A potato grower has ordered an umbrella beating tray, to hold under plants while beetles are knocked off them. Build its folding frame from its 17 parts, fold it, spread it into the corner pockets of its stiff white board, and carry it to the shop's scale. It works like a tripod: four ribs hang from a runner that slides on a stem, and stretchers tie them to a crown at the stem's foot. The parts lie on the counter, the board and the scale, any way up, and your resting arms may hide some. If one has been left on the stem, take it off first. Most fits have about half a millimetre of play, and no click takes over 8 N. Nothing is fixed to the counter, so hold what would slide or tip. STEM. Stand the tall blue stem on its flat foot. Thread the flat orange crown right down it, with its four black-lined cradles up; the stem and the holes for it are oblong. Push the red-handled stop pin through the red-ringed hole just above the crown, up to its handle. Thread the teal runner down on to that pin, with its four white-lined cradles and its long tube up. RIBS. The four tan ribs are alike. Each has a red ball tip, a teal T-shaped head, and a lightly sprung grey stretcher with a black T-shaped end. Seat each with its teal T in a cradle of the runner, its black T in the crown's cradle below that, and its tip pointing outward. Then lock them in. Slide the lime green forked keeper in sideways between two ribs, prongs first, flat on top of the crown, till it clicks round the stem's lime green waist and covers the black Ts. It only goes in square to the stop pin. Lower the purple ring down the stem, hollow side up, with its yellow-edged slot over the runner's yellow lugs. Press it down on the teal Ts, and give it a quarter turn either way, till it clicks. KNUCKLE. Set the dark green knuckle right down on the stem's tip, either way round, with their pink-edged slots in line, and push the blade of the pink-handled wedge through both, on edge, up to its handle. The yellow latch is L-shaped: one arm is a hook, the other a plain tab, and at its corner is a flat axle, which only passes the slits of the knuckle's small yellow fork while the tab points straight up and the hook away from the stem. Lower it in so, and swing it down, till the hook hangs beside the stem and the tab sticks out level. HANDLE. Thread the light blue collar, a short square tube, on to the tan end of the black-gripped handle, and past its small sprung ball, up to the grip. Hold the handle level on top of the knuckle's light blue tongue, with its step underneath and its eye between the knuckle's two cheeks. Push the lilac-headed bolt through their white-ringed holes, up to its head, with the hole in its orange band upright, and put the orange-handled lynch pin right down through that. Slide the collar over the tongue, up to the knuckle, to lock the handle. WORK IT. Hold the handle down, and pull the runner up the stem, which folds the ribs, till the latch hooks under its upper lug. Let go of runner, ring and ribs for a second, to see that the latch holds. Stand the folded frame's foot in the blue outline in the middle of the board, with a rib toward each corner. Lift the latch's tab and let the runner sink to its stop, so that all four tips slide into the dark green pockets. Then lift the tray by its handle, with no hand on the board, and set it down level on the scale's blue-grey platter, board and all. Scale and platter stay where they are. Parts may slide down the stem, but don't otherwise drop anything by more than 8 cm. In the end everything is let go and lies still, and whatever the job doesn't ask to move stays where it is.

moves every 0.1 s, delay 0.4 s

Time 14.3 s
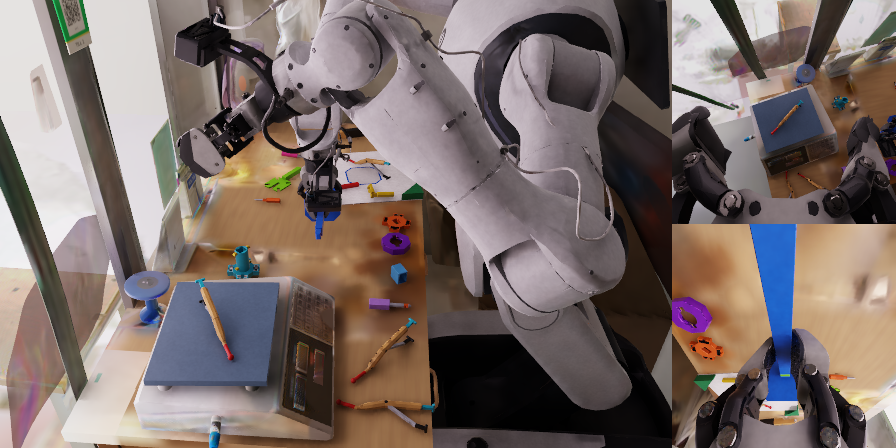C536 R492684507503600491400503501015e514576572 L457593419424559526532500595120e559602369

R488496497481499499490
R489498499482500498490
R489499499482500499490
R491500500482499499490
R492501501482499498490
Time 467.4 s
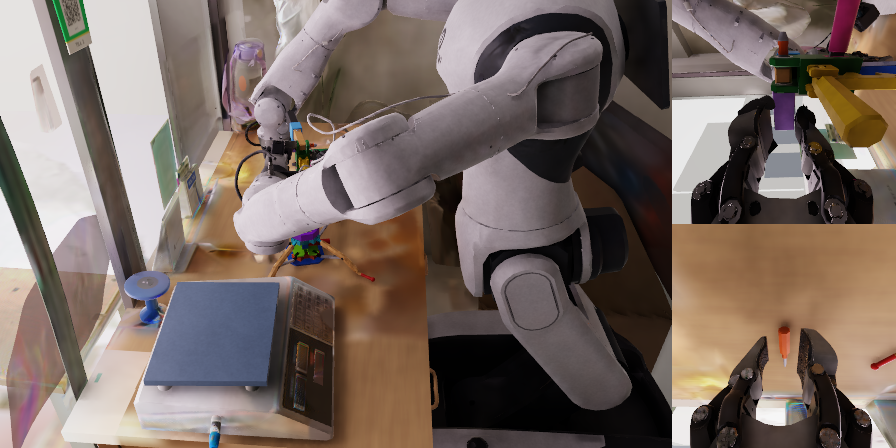C536 R463707562500600500492500400030e512581562 L473640509505500600498600500019e514591399

R500502500500499500469
R500500501500499500469
R500500501500500500483
R500500501500500500490
R500500501500500500490
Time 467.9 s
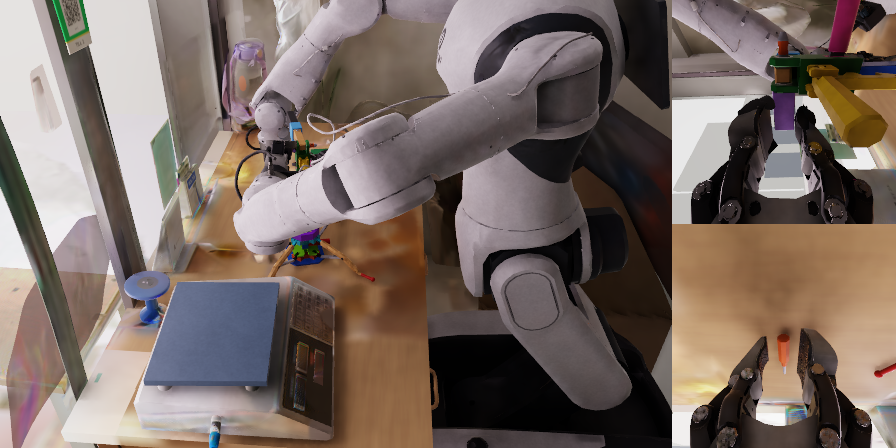C536 R463710562500600500492500400024e512583561 L473640509505500600498600500019e514591399

R500500500500500500490
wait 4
R500494500
R500488500
R498476500
R498468500
R498477500
R498491499
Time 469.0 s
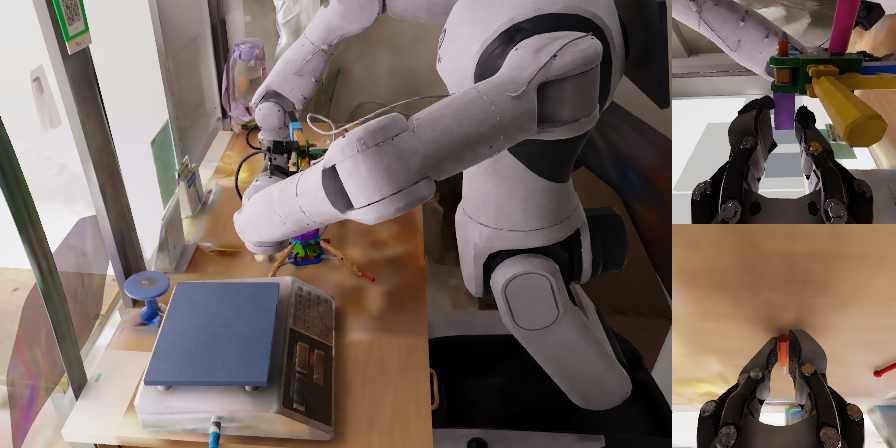C536 R463708562500600500493500400010e512582562 L473640509505500600498600500019e514591399

hold
hold
hold
hold
R502490500497504498490
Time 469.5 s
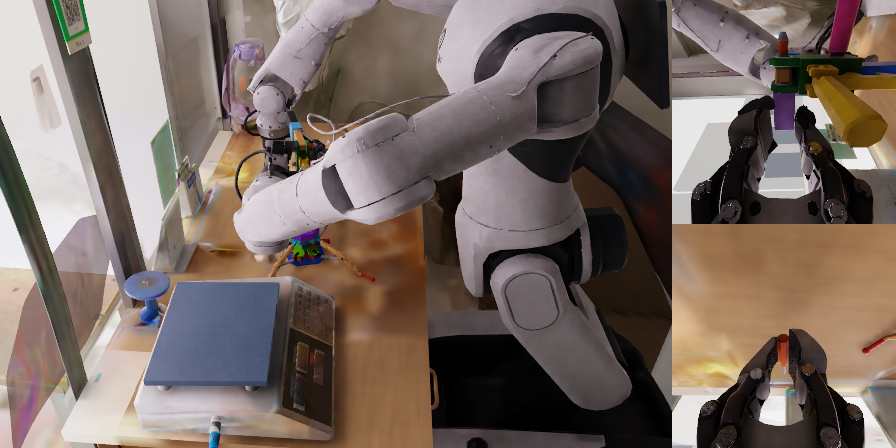C536 R463700562500600500493500400010e513574562 L473640509505500600498600500019e514591399

R505480501494507496490
R507474504490510496490
R511473504488513495490
R514475505488514493490
R514476504487513493490
R514477503487513494490
R514477502488514494490
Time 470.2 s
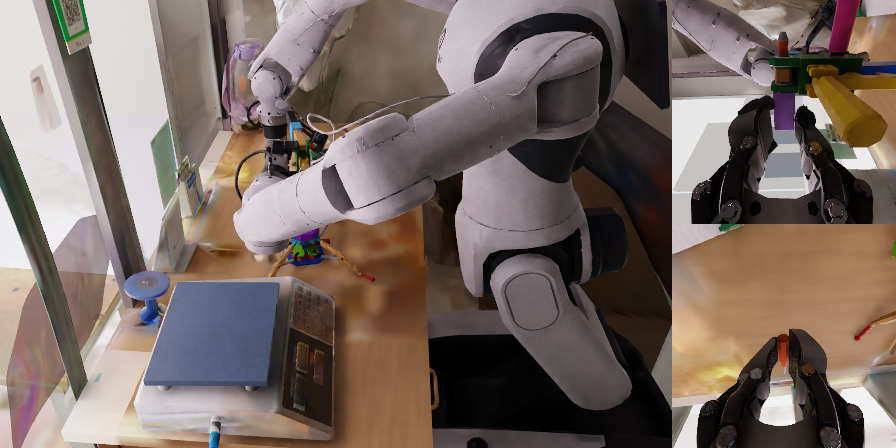C536 R466692563506599489482490402010e514569567 L473640509505500600498600500019e514591399

R514476500488514493490
R514476499487514493490
R513475497487514494490
R513475496488513494490
R512473494488513494490
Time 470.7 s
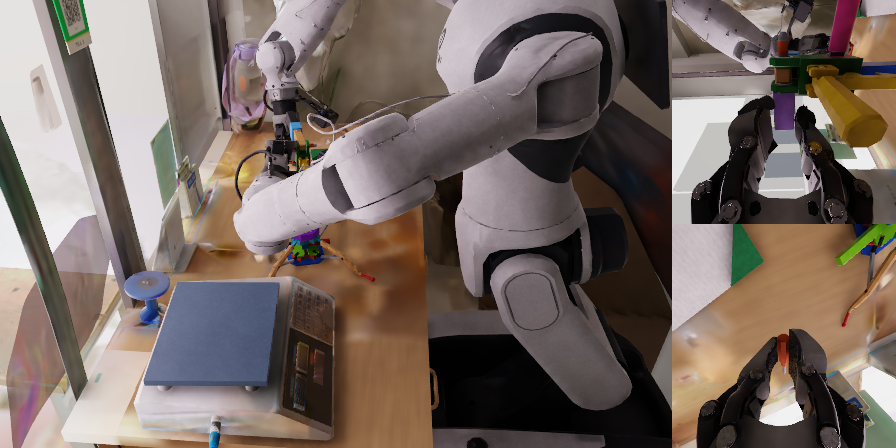C536 R474680563513593465456474414010e519562580 L473640509505500600498600500019e514591399

R512473493487514493490
R511472492487514493490
R511472491488513494490
R509473489487512493490
R508475489487512492490
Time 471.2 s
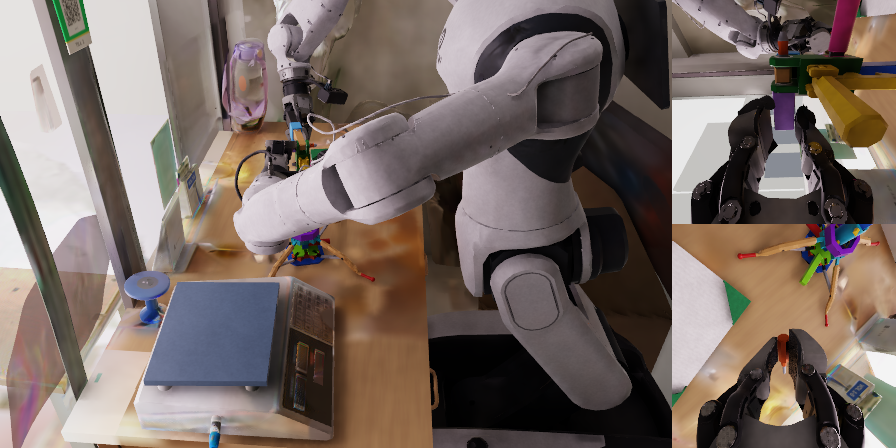C536 R481667561512580442434463435010e526557591 L473640509505500600498600500019e514591399

R506479490487511492490
R505481491486510491490
R504483491486509490490
R504484489486509490490
R504481486486509490490
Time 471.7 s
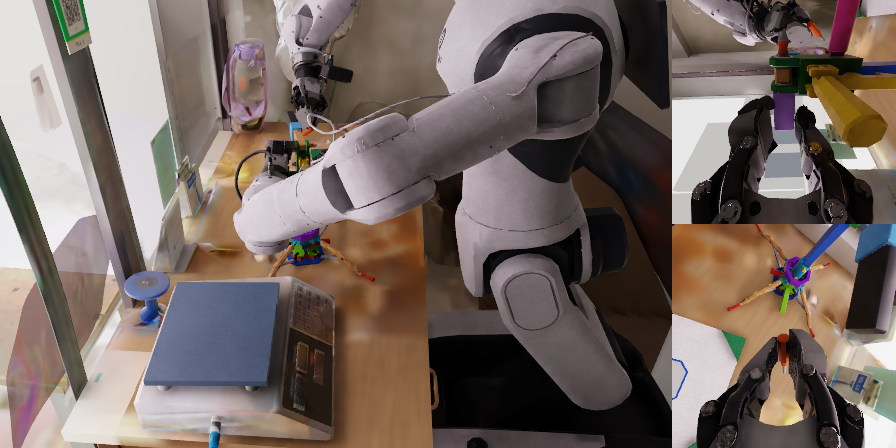C536 R486654555507563423416461461010e534554599 L473640509505500600498600500019e514591399

R505478483485508490490
R505472476485506490490
R505467470485504489490
R503465462484504490490
R502467457484504490490e503503505
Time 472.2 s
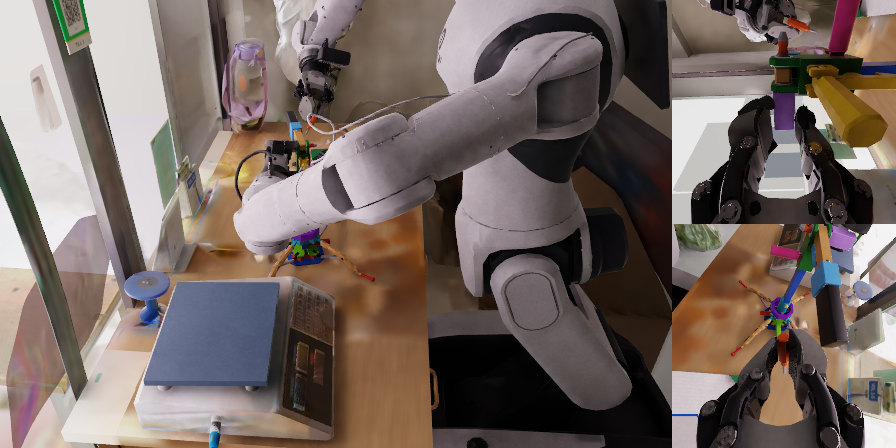C536 R488644548502540408405471485010e537557604 L473640509505500600498600500019e514591399

R502476459488502491490e500505503
R500483464491502494490
R500488468493502495490
R501492478495501496490
R501497481496500497490
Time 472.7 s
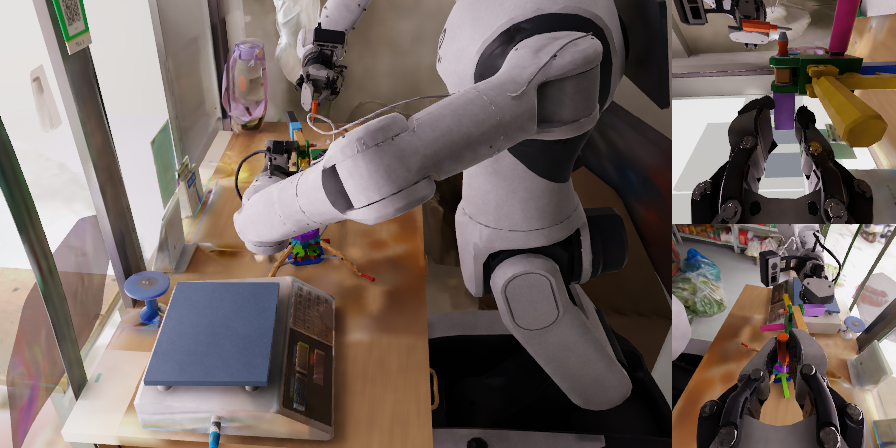C536 R489627531499514401401488499010e538557606 L473640509505500600498600500019e514591399

R499500481497500498490
R500501482498500498490
R499501486
R500501488499501499490
R500500490498501499490
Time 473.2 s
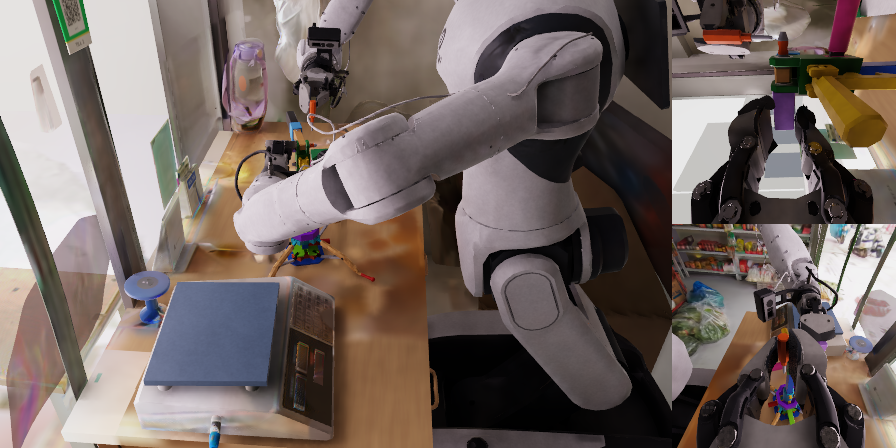C536 R489622518497503400400495503010e535558603 L473640509505500600498600500019e514591399

R500501492
R499501494
R499501494499500499490
R499501494
R499500494
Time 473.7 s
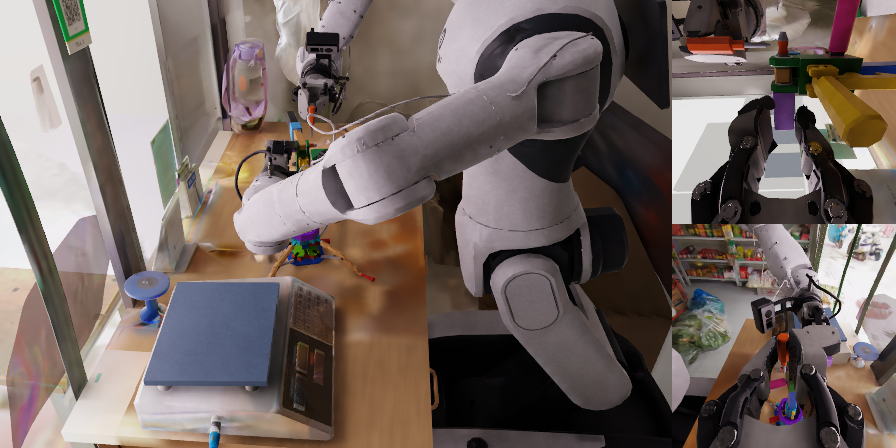C536 R488622511496500400400497504010e532559601 L473640509505500600498600500019e514591399

R499500497
hold
hold
hold
hold
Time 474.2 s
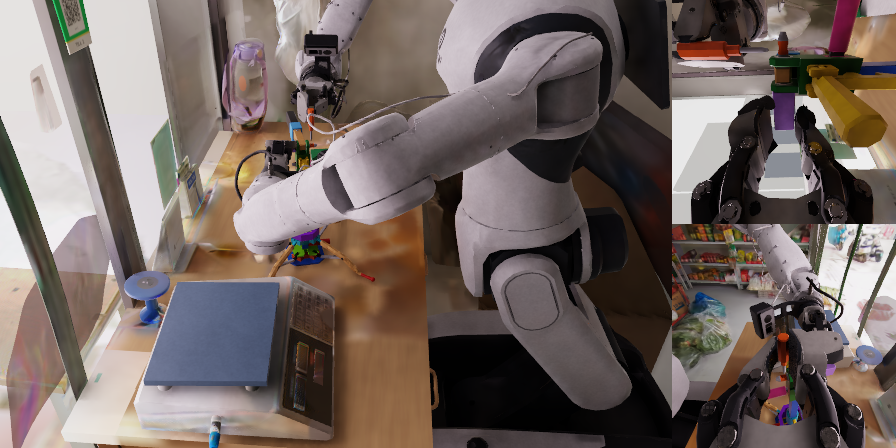C536 R488622508497498400400498503010e531560600 L473640509505500600498600500019e514591399

R501501501502500500490
hold
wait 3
R500502500
R500503500
R500504500
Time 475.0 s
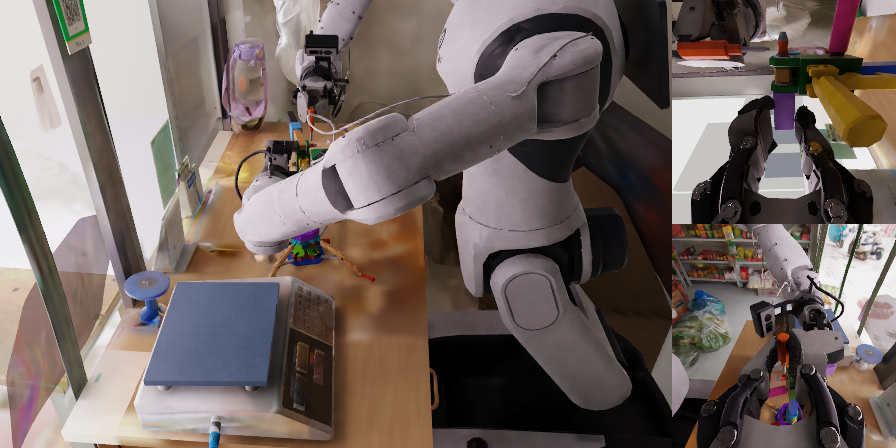C536 R488622508497500400400498503010e531560599 L473640509505500600498600500019e514591399

R500505500
R500505500
R500505500
R500504500
R500505500
R500503500
hold
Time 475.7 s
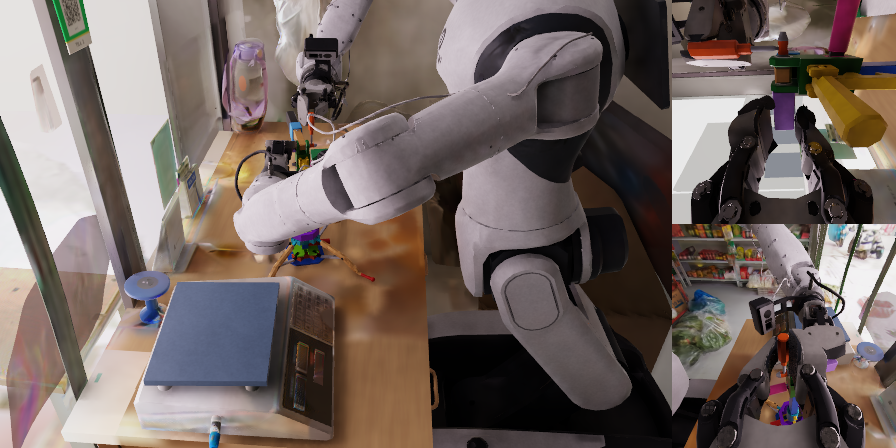C536 R488624508496500400400499504010e530561599 L473640509505500600498600500019e514591399

hold
hold
R500504500
R500506500501500500490
R500507500
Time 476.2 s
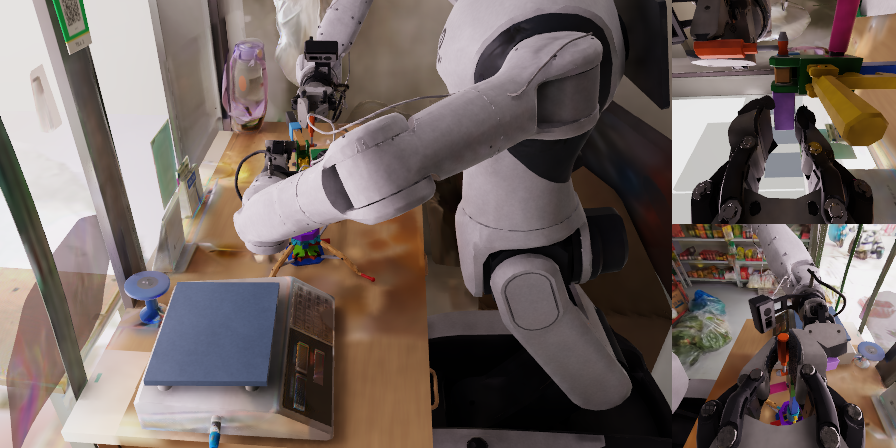C536 R488625508496500400400499504010e530562599 L473640509504500600498600500019e514591399

R500507500
R500507501
R500507501
R500505500
R500502500
hold
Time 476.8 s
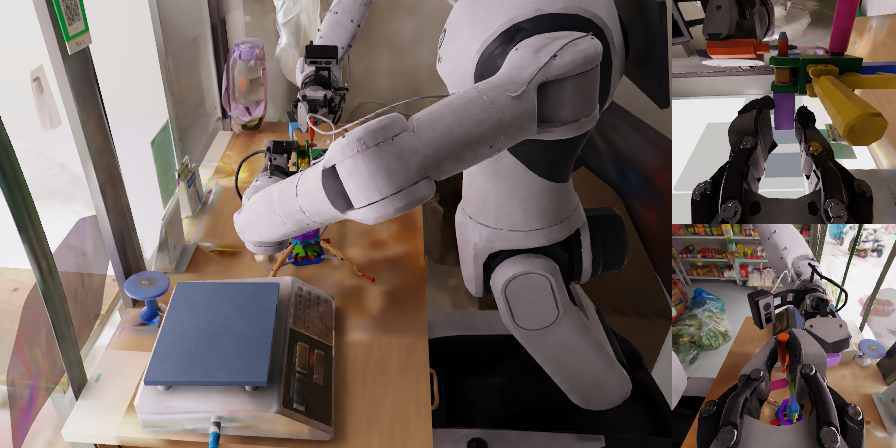C536 R488628508496500400400499504010e529563599 L473640509504500600498600500019e514591399

hold
R500500500500500500514
R500500500500500500514
R500500500500500500511
hold
hold
